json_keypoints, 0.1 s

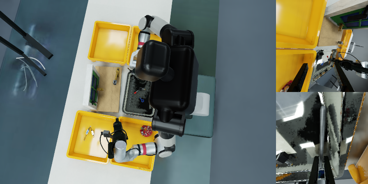R 124 -130 19, -25 7 -97, -25 -97 0, 8. L 269 247 144, 23 -67 -71, 24 -67 70, 63. Camera 127 276 1457, 3 -20 -98, -99 -14 0
{"right": {"points": [153.7, -138.0, 134.6, 127.7, -116.6, 18.6, 120.8, -143.3, 18.5]}, "left": {"points": [241.6, 326.8, 229.6, 279.2, 219.3, 173.6, 259.6, 274.6, 115.4]}}

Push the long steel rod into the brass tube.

{"right": {"points": [153.8, -137.9, 136.5, 126.9, -120.2, 20.4, 121.9, -139.6, 20.4]}, "left": {"points": [241.6, 326.8, 229.6, 279.1, 219.3, 173.5, 259.6, 274.6, 115.3]}}
